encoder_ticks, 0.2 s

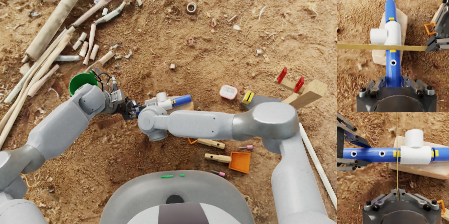R joints -2 82 -74 75 131 -20 65, 397 57 104, 16 -3 -99, 24 -97 7, 2. L joints 23 -50 38 -69 -15 19 45, 460 136 94, 8 -47 -88, -97 -23 3, 32. Camera 148 25 1255, 26 0 -97, -2 -100 0
2020,2984,1208,2900,3538,1816,2788,2,2307,1483,2485,1268,1878,2263,2555,32

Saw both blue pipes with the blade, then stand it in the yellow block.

2021,2984,1212,2901,3538,1816,2789,0,2307,1483,2485,1268,1878,2263,2555,0
